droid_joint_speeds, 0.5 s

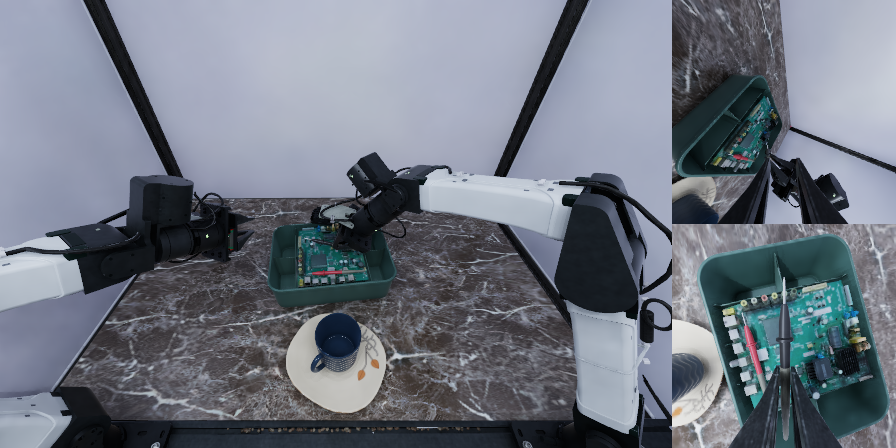R joints 46 119 103 -41 -16 -34, 352 2 142, 19 57 -80, 98 -17 10, 11. L joints -36 69 49 -7 -4 -100, 329 189 223, 77 -44 -46, 47 -10 88, 26. Camera -86 2 578, 76 1 -65, 0 -100 -1

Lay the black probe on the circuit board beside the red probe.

[0.00, 0.01, 0.01, 0.00, -0.01, -0.07, 1.00, 0.00, 0.00, 0.00, 0.00, 0.00, 0.00, 0.71]
